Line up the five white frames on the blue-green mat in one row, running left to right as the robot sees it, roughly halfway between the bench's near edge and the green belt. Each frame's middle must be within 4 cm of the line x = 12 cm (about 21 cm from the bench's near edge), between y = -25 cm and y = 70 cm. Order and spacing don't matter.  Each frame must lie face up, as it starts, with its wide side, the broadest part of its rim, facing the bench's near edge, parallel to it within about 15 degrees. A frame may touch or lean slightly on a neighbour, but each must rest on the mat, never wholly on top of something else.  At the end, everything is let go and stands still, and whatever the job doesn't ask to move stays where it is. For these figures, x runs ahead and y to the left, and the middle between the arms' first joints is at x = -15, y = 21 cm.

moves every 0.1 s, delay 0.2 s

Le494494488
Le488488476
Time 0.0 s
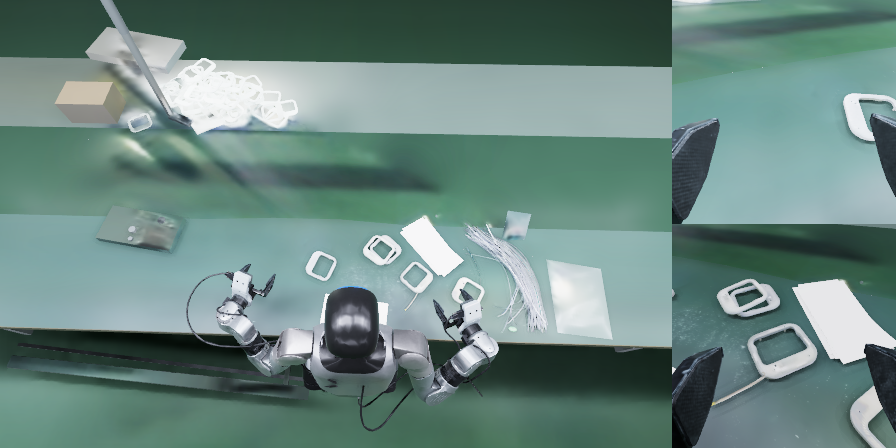C563 R576762330461527588592504539082e559772266 L439768347542524587590494458082e445778283

L502498501e483481470
L503495502e483478472
L502494503503501499500e483475474
L501494503503500499500e484473477
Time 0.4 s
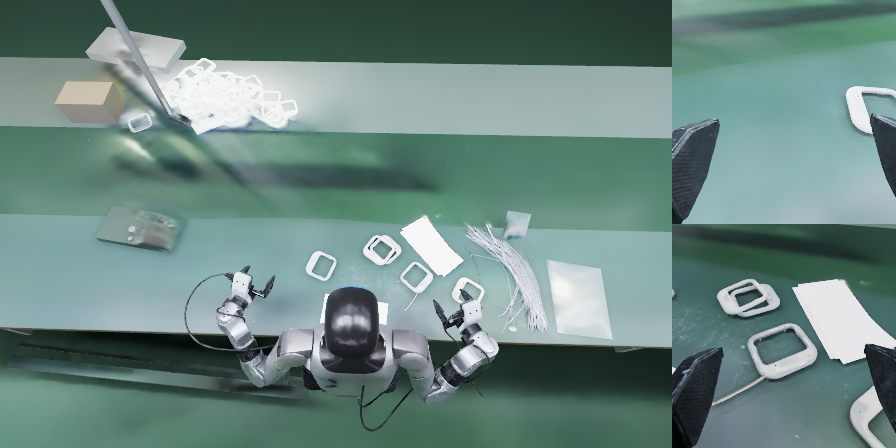C563 R576762330461527588592504539082e559772266 L439770346541527587591493459082e442774275

L500496502e482467478
L499498501e482463478
L498498500
L498498501501498498500
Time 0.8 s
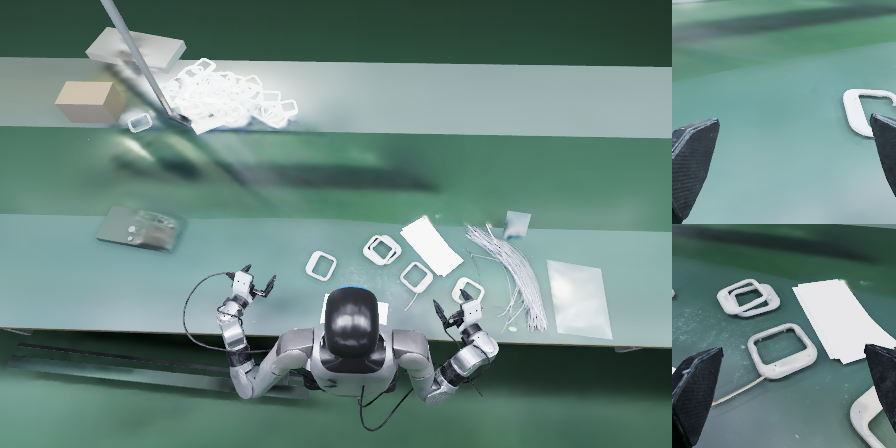C563 R576762330461527588592504539082e559772266 L440769346543526586590495457082e437766268

L497500500
L497503499
L498502499
hold
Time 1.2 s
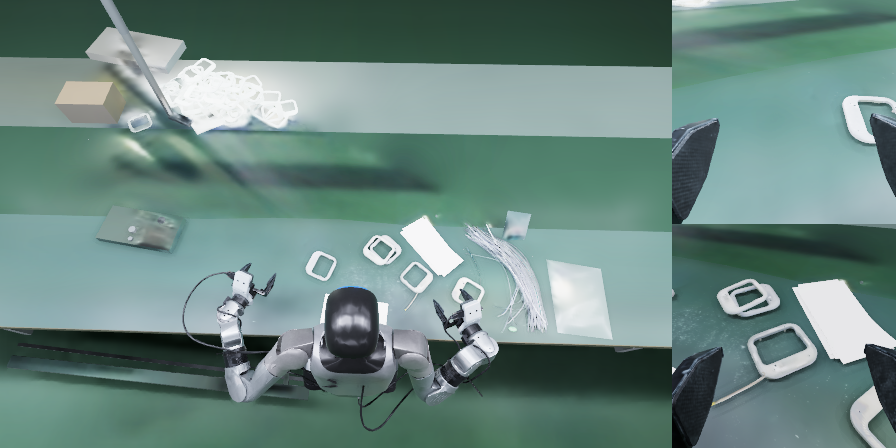C563 R576762330461527588592504539082e559772266 L440768347543524587590495457082e434762266

hold
hold
Re503492488
Re506482477
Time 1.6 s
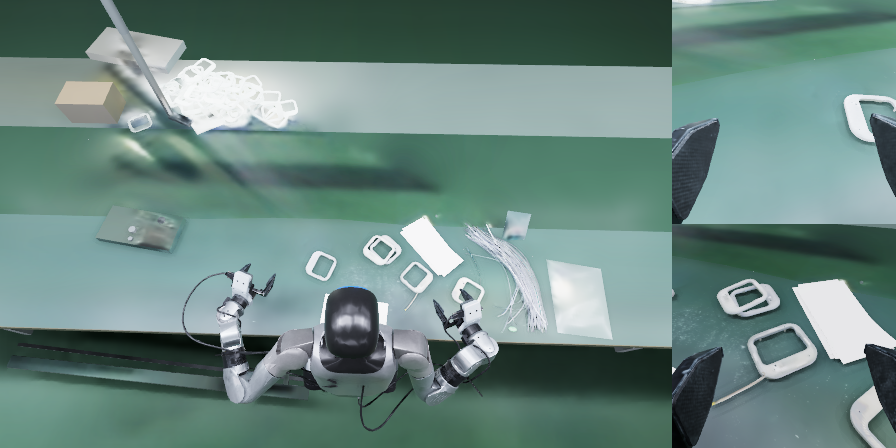C563 R576762330461527588592504539082e559771265 L439768347542524587591494458082e434760265

R498498500e509474471
R498496502e510472474
R499498502e511468474
Re512463475
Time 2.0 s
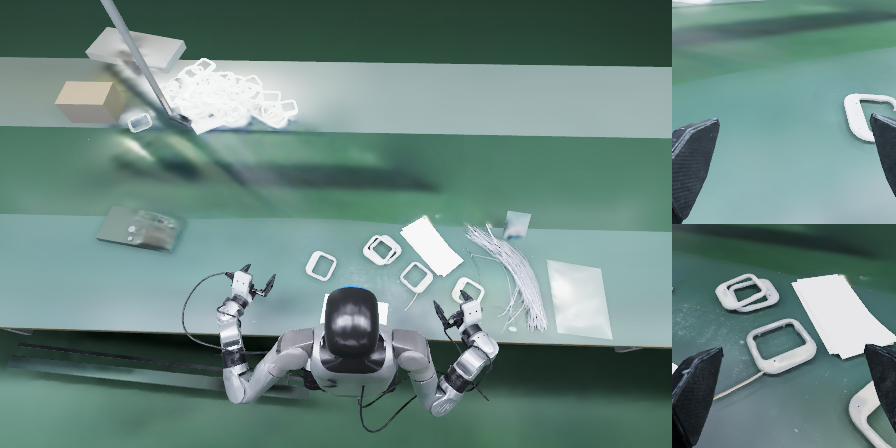C563 R576762330461528588592503539082e561766259 L439768347542524587591494458082e434760265

Re512461478
R502499500501502502500
R503499499500503502500
R503500499
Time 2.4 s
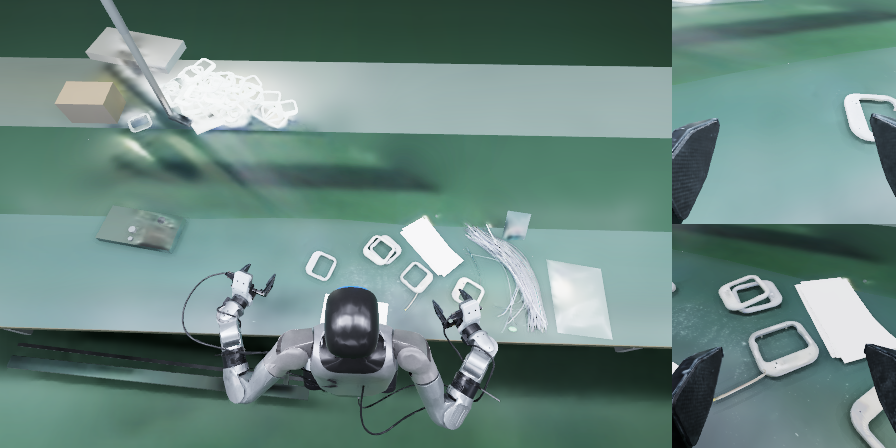C563 R575762330460528587591502541082e564757252 L439768347542524587591494458082e434760265

R503502498
hold
hold
hold
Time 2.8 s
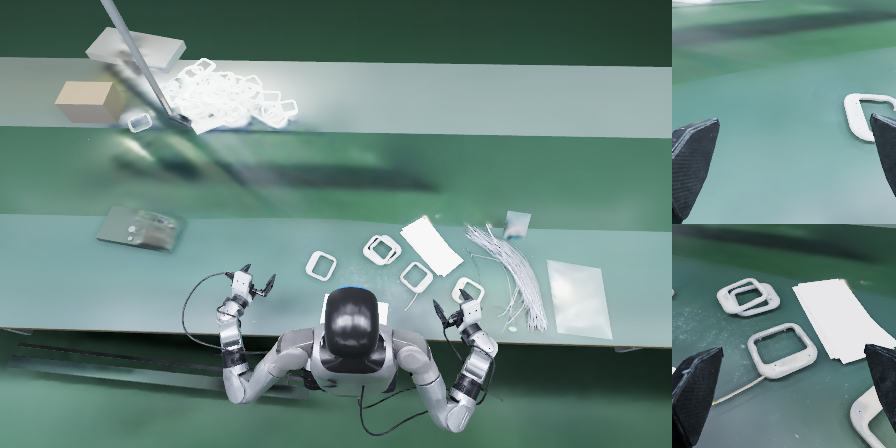C563 R576762330461527588592503539082e565754251 L439768347542524587591494458082e434760265

hold
hold
hold
R496502506499498499460
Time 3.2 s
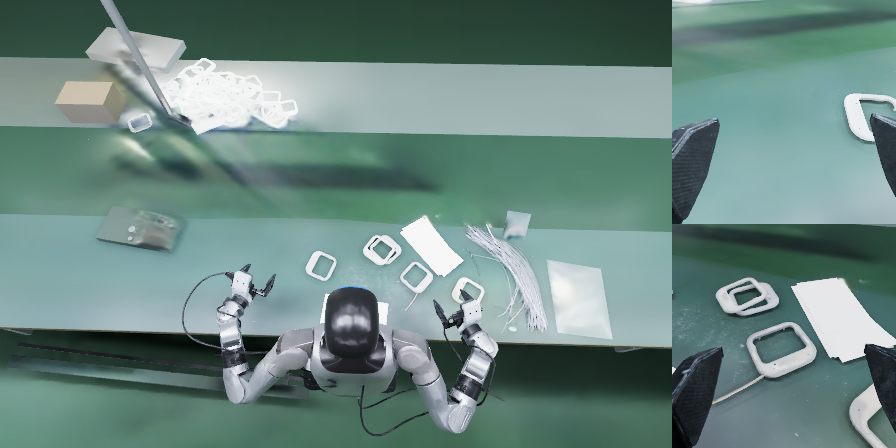C563 R576762330462527588592504539082e565753250 L439768347542524587591494458082e434760265

R492505512498496499460
R481511526495492497460
R474517536492490496479
R467522544490488494491
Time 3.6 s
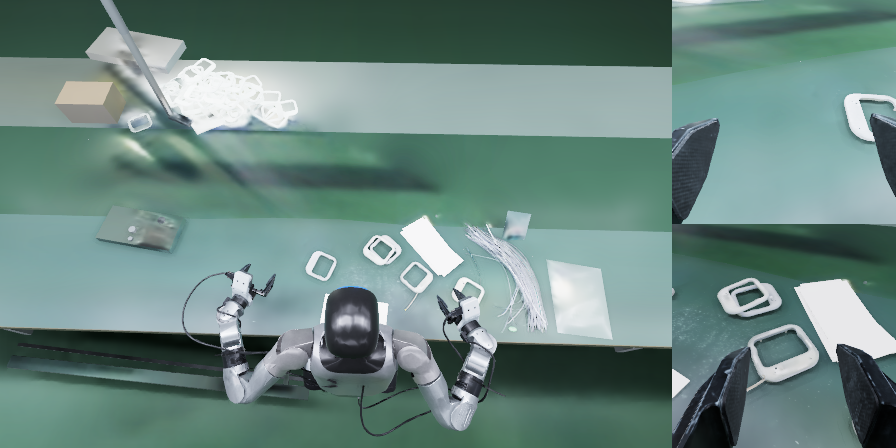C563 R574763333459528587591504542043e568753253 L439768347542524587591494458082e434760265

R467525545489488494500
R467527545489488493500
R469529545489488493500
R469530545488488492500
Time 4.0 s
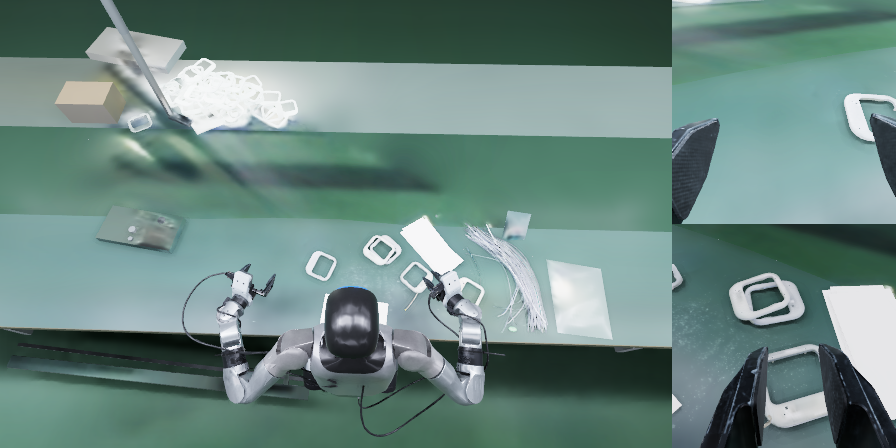C563 R563768350448538576583502556028e578755268 L439768347542524587591494458082e434760265

R470531545489488491500
R471531545489488490500
R471532545489488489500
R473529541490488489500
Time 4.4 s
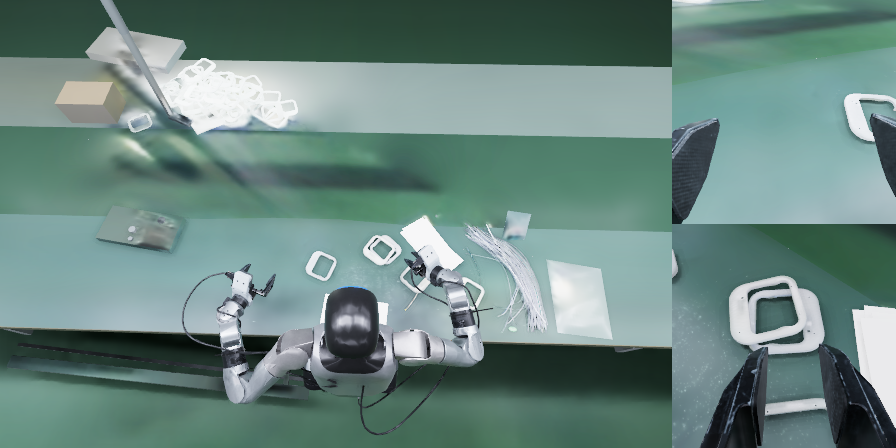C563 R550775368440550562573502568028e581756292 L439768347542524587591494458082e434760265

R478527536492489489500
R487519526495492492500
R492511519497495493500
R497503511500497496500
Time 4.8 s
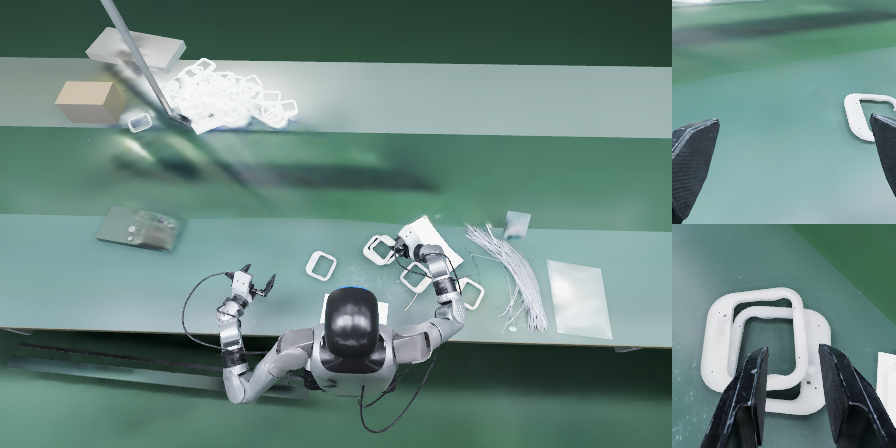C563 R540784383437562547563504578028e574755313 L439768347542524587591494458082e434760265

R497496508502498497500
R498493505503499498500
R497491505503498499500
R496491505503498499500
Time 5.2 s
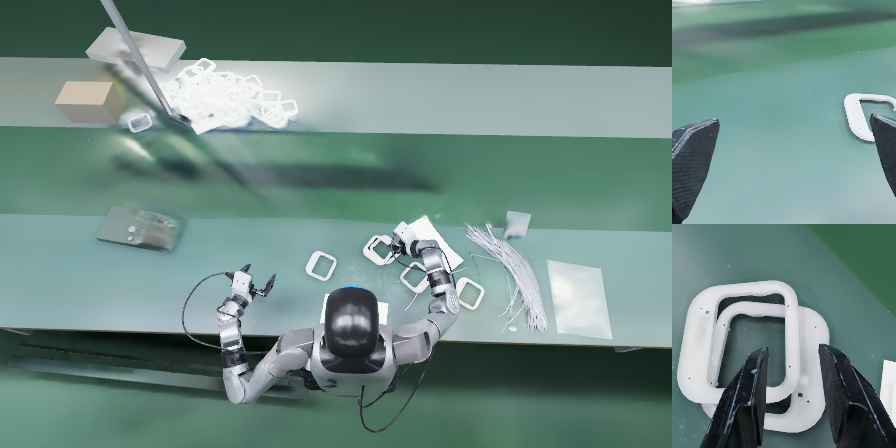C563 R539788385438566543561505579028e571755317 L439768347542524587591494458082e434760265

R496490506503498499500
R498493504
R498496502
R499498501
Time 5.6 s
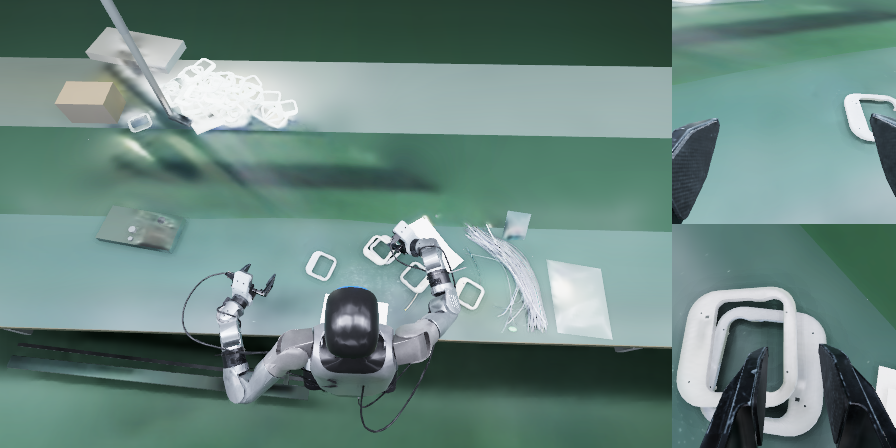C563 R539787386438565544560503580028e570754318 L439768347542524587591494458082e434760265

hold
hold
hold
hold
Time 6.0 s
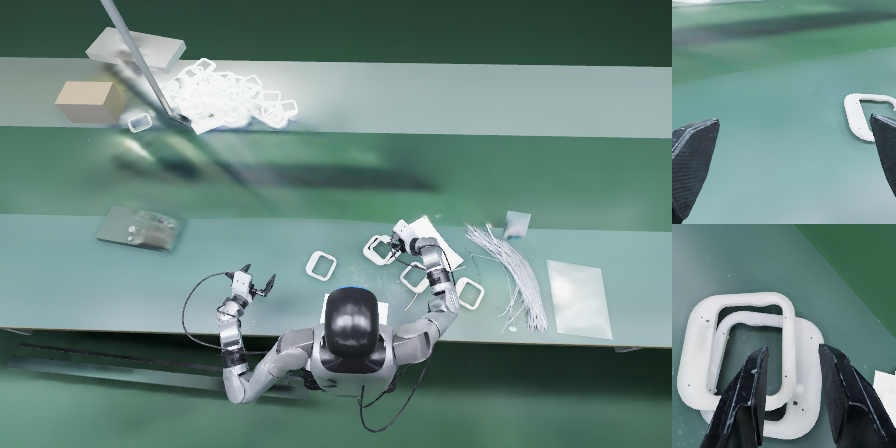C563 R538786386438565544560503580028e570754318 L439768347542524587591494458082e434760265

R496503503
R492506505500501500500
R489511509
R488515511501503499500
R492516509
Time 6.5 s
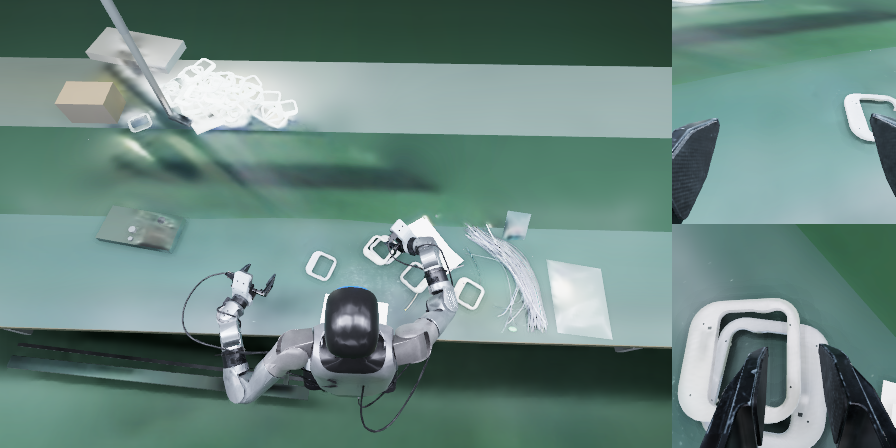C563 R536787387438565543560503580028e569755320 L439768347542524587591494458082e434760265

R497515506
R501510503
R501507502
R500503501501500500472
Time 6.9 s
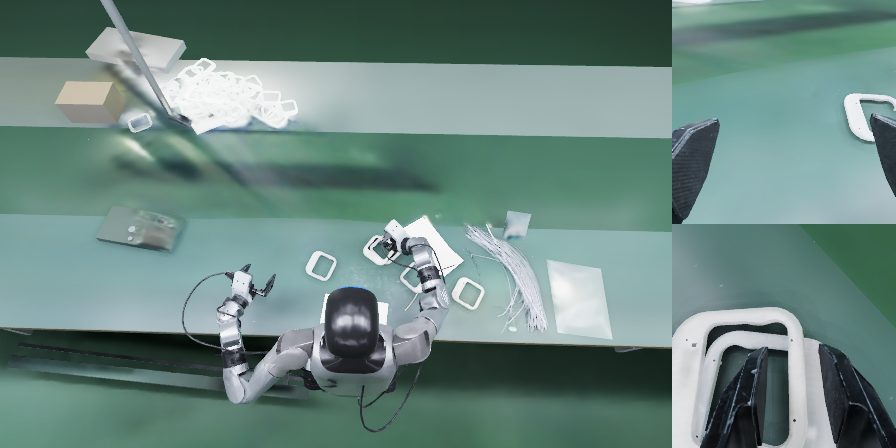C563 R533793390439565545561503579028e565757321 L439768347542524587591494458082e434760265

R500502500500500500472
R500499500500500500487
R500498500500500500491
R500490500500500500492
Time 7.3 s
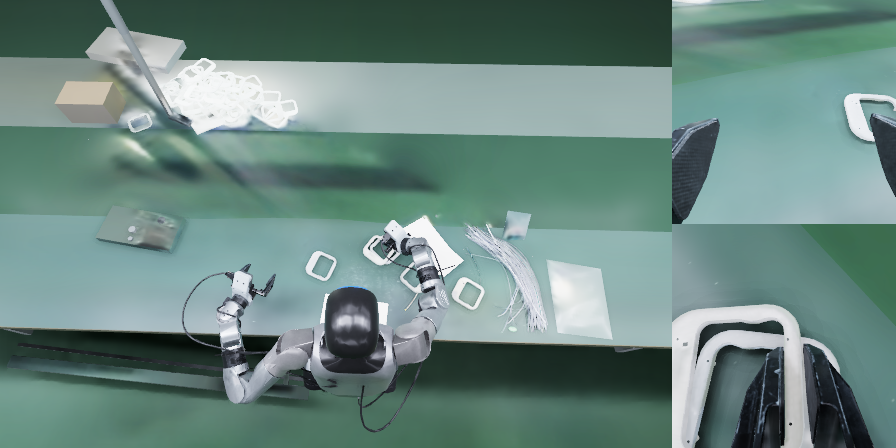C563 R533793390439565545561502579009e564757322 L439768347542524587591494458082e434760265

R500482500500500500492
R500478500
R498478500
R497486500
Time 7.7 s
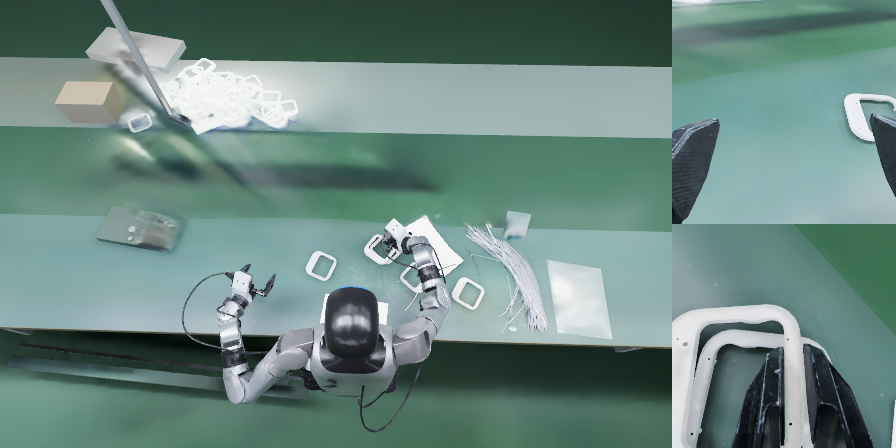C563 R534791390441566545562502579009e565756322 L439768347542524587591494458082e434760265

R497492500
R498496500
R498496500
R499497500
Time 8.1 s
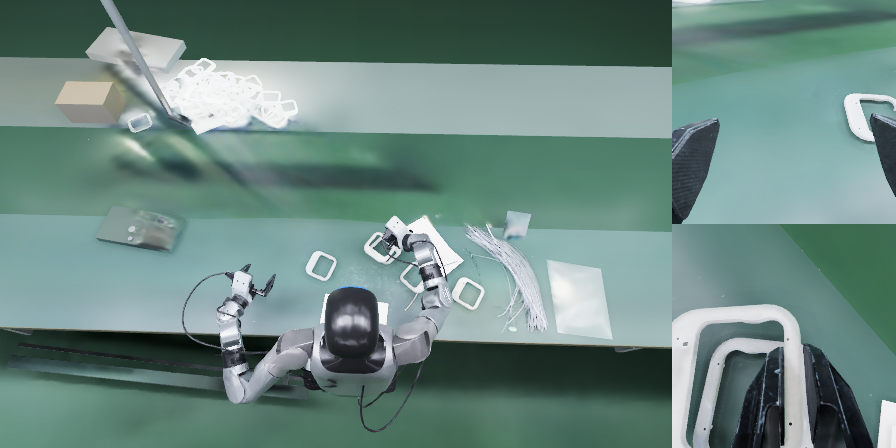C563 R533787390440566545562502579009e566754322 L439768347542524587591494458082e434760265

R499497500
R499498500
hold
hold
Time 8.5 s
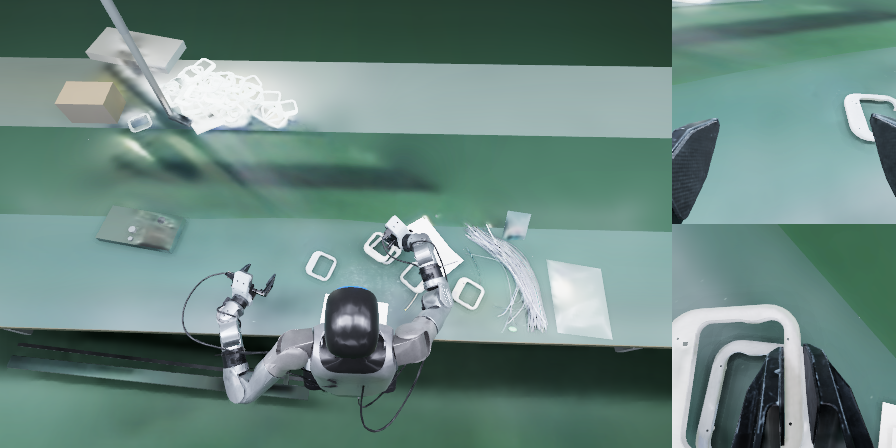C563 R533786390440566545562502579009e566754322 L439768347542524587591494458082e434760265

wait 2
R496500496499496500492
R490500491499493500492
R478501481497484500492
R467500472496476501492
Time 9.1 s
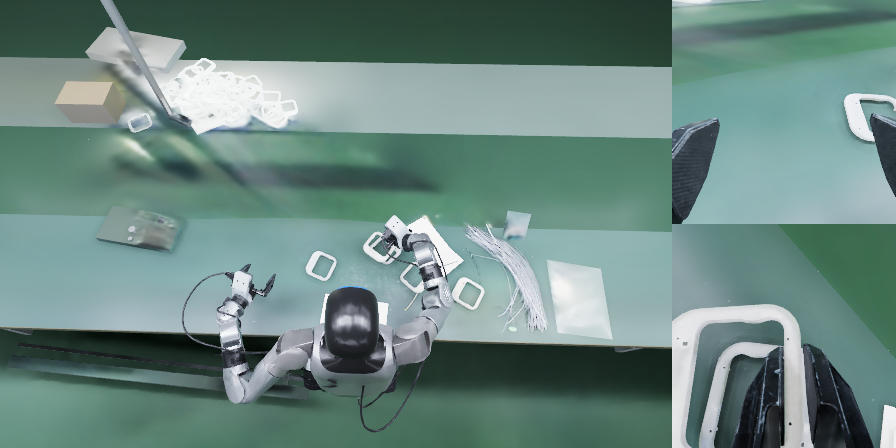C563 R532786390438565544560503580009e566754322 L439768347542524587591494458082e434760265

R461501466495471500492
R457501464495468500492
R460504465496469499492
R464508466495471498492
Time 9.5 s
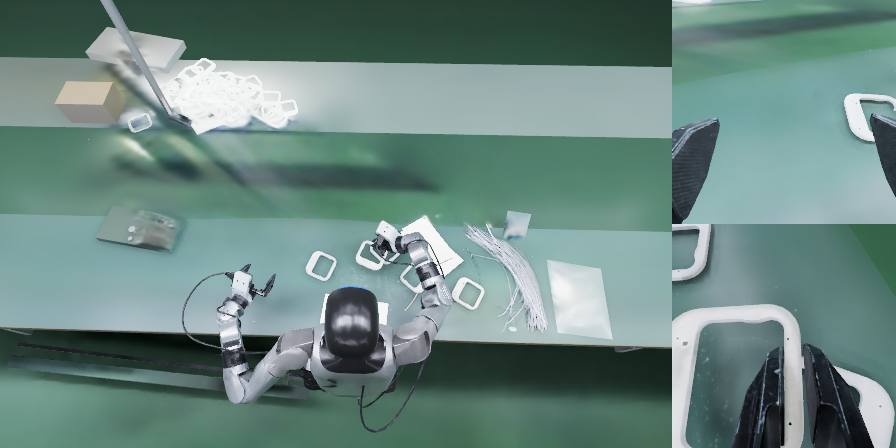C563 R520785380427565522536509593009e565754323 L439768347542524587591494458082e434760265

R474517474496479497492
R481523481497484497492
R492525490499492498492
R498523496500496498492
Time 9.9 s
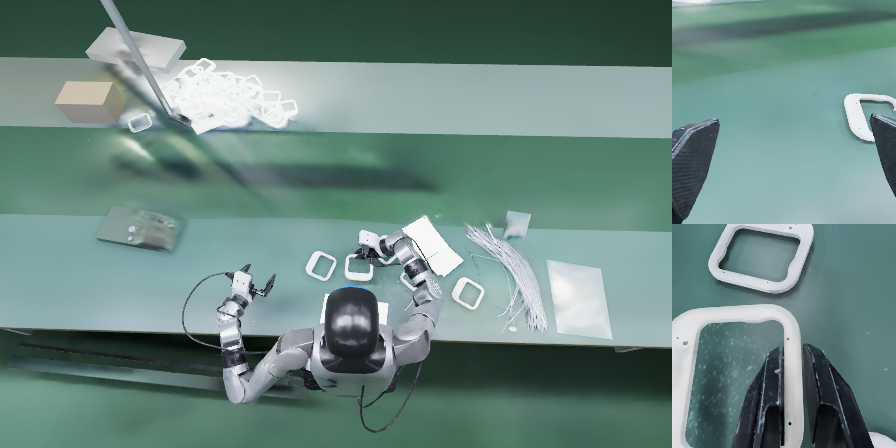C563 R507788370424565495504513599009e559754326 L439768347542524587591494458082e434760265

R501517499
R501514499
R501509499499499498515
R500507499499499498515
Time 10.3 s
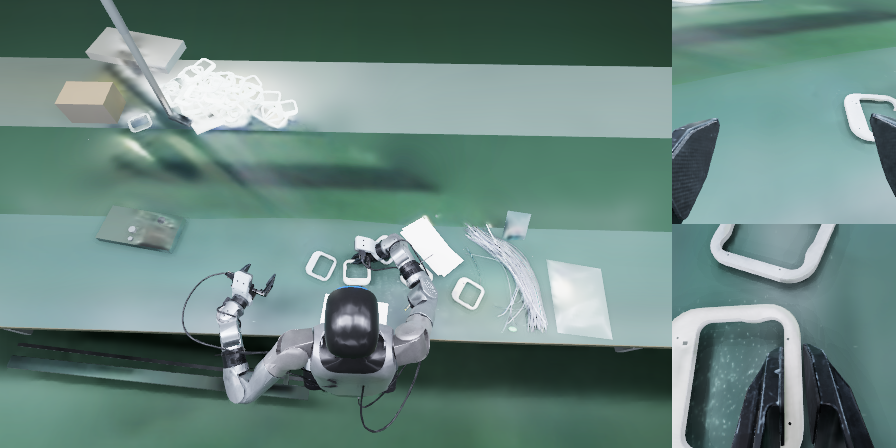C563 R505794368425566491499514599009e556756327 L439768347542524587591494458082e434760265

R500505499499500498511
R499503499
R499502499
R499502499
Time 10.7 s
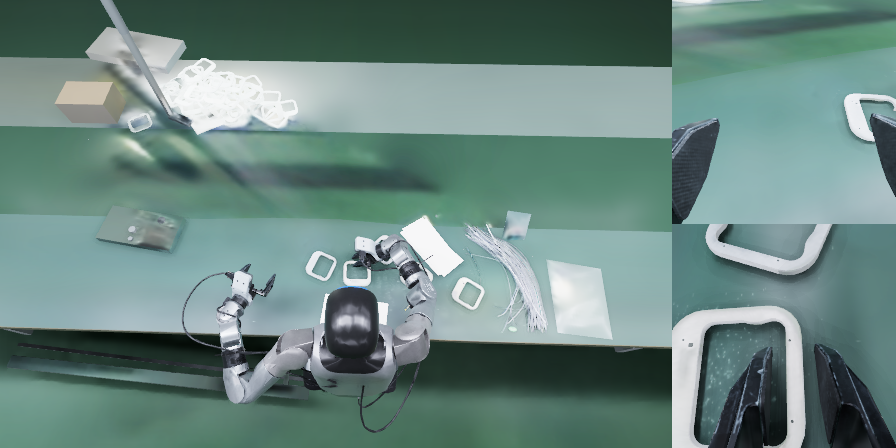C563 R506795368426566490500514599023e556757327 L439768347542524587591494458082e434760265

R499502499
hold
hold
hold
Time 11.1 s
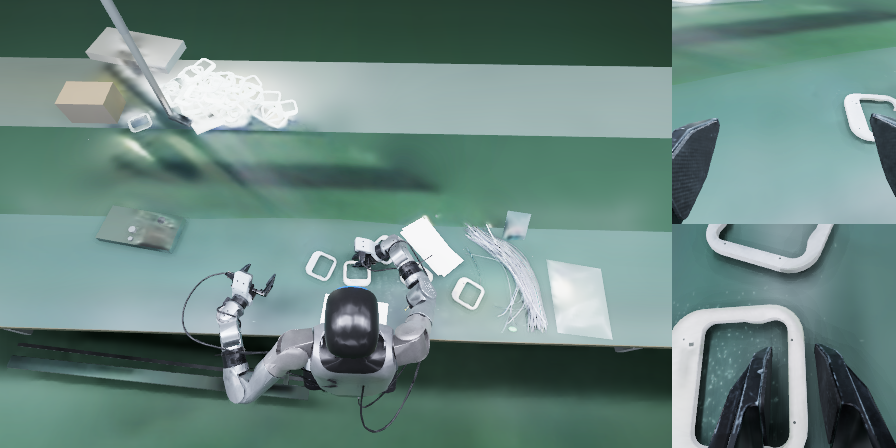C563 R506796368426567490499515599023e556757327 L439768347542524587591494458082e434760265

hold
R500494500 L503502501499500500460
R500488500 L507505503497500501460
R504481499501501501500 L517511508494501502474
R508478498501503501500 L526516511492501504493
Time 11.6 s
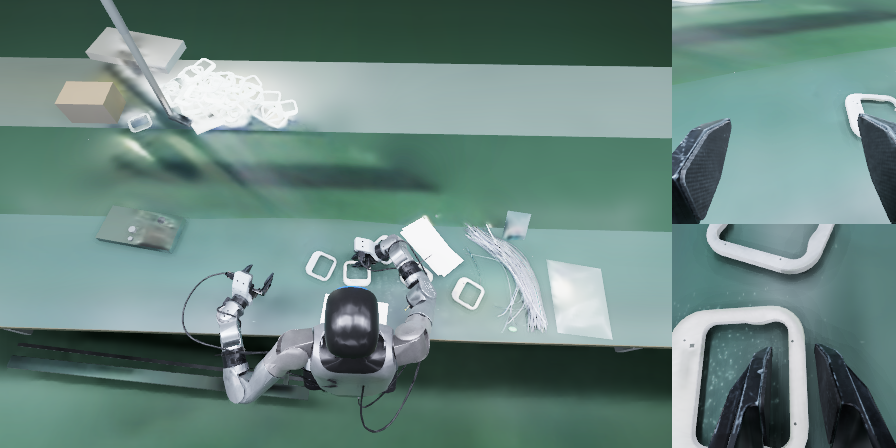C563 R505795368427567490499514599023e556757327 L439769347541525587591494459059e434760265

R520482491501509503505 L532519513491501504500
R532490485501515503505 L534521513490502504500
R543493481503520503500 L534522513489502504500
R544490481505521503500 L533523513489501504500
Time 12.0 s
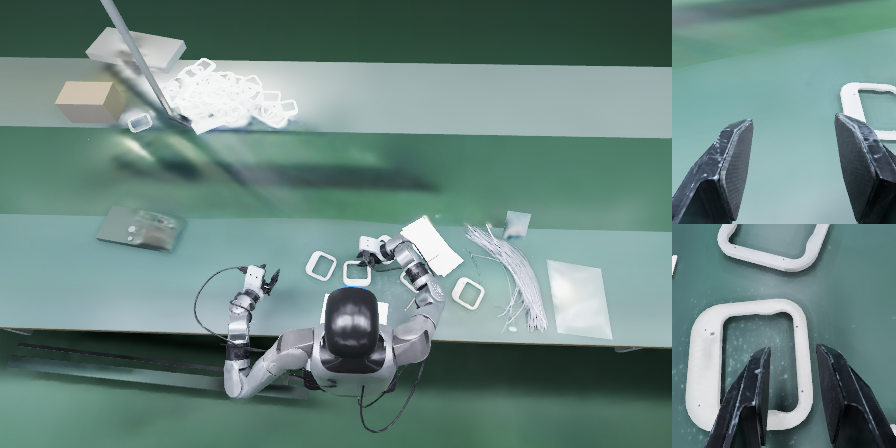C563 R512791366427568496506513599026e563756322 L447773351540535585591496459043e432760269

R546489481506522503500 L534524512488501504500
R547489482506523503500 L534524512488501505500
R549489483506523502500 L534526510487502505500
R551489485507523501500 L534527509487502505500
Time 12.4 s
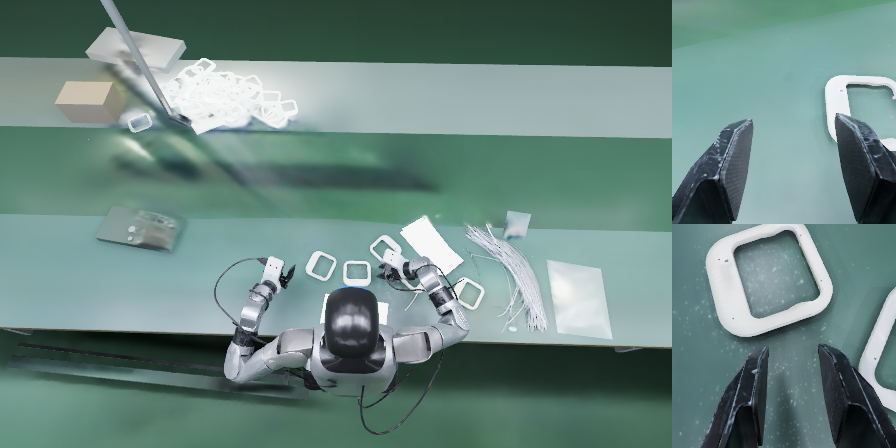C563 R530791357429568517533511594027e577757304 L459779357538546580591496458043e430762280

R548488488508521501500 L530526508488502505500
R544489490507519500500 L527524507489501504500
R533489496506514500500 L520519503491501503500
R524492497505510499500 L514513502494501502500
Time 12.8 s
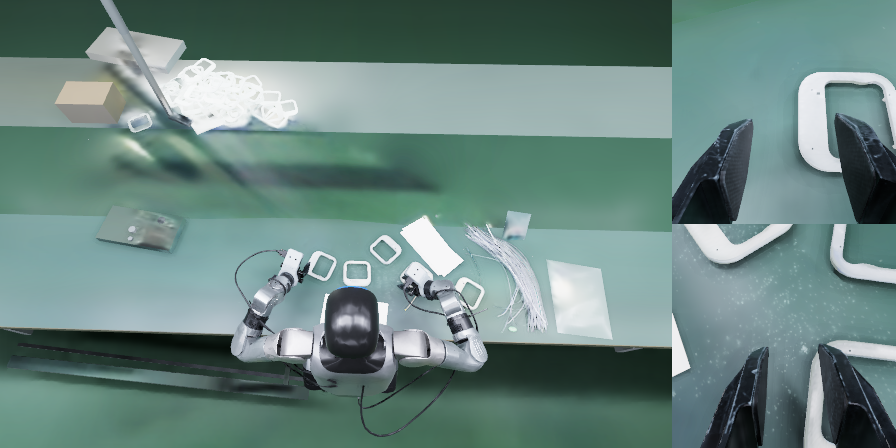C563 R547791349436566539557507582027e583754285 L469786361536557573590497457043e432766293

R513495499503505499500 L508508500496501502500
R507498499 L505503501
R504499499 L504500501
R504500498 L504498501
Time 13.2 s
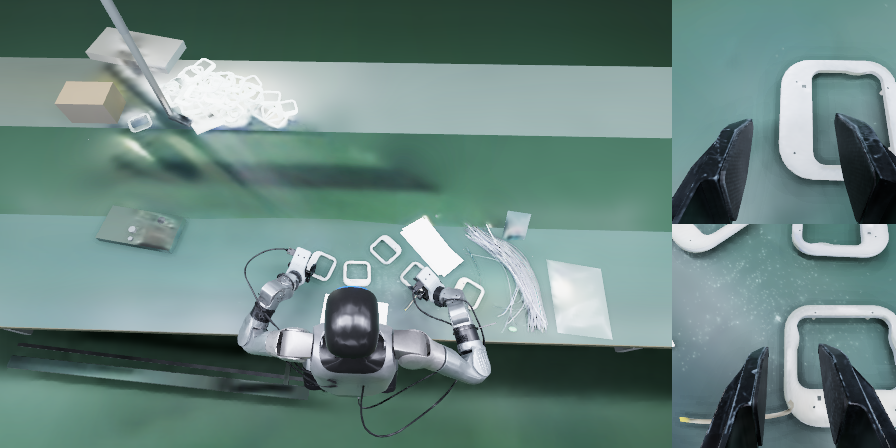C563 R554788348441565549565502576027e583752278 L473791362534564569591497458043e434768299

R504500498 L504497502
R503501498 L504497502
R502501498 L503498501
R502501499 L502500500
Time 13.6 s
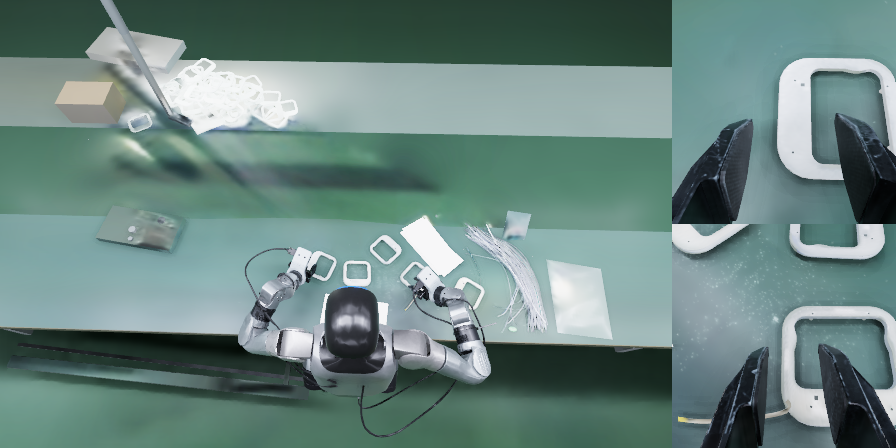C563 R555788349442565549566502575027e583752278 L473791362535564568590497457043e434768299

hold
hold
hold
hold
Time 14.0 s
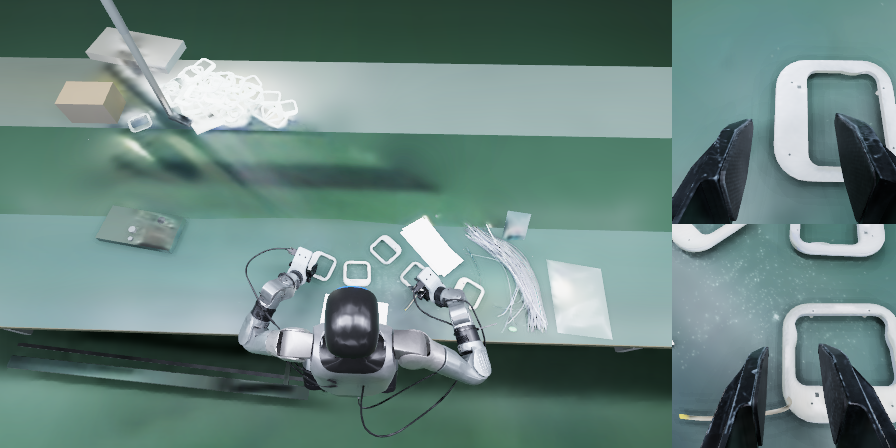C563 R555788348442565549566502575027e583752278 L474790362535564568590496457043e435768300

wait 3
R496503503 L502503505
R492506506 L504506509
R487513508500501500500 L504514515
R486521508499502500500 L504520516
R489522506 L502521513
R494520503 L500519508
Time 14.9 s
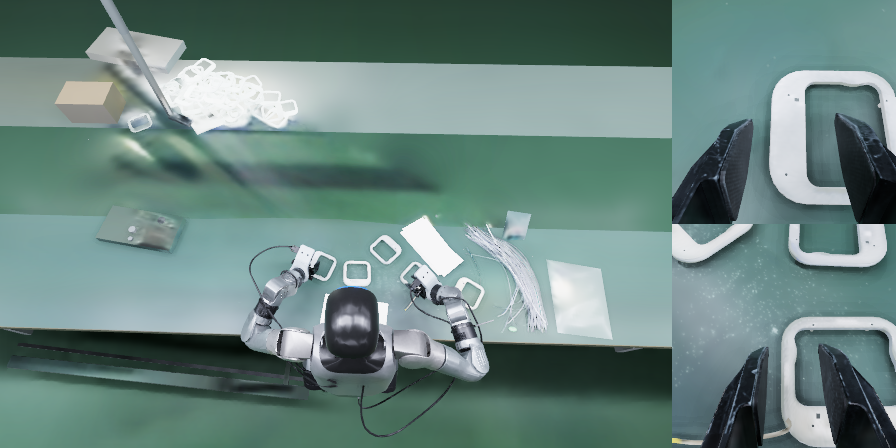C563 R552790351441563550566502575027e582754280 L476793365536564568590496457043e436769302

R497515500 L499513504
R498510500 L499509502
R499505500500500499472 L499505501500500500460
R499502500500500499472 L499502500500500500460
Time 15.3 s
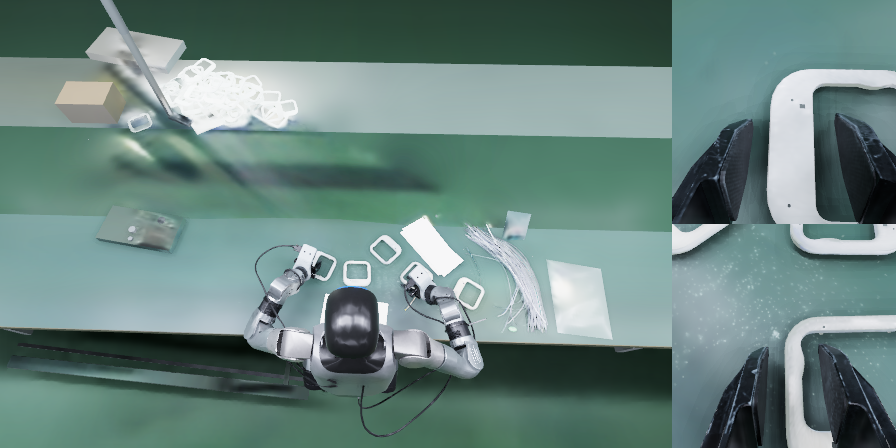C563 R550795352442564550567503574027e581757282 L477799368535564568590496457043e438770303

R498499500500500499486 L498499500500500500472
R498498500500499500492 L498497500500500500477
R498490500500499500492 L499490500500500500477
R498483500500499500492 L498482500501500501477
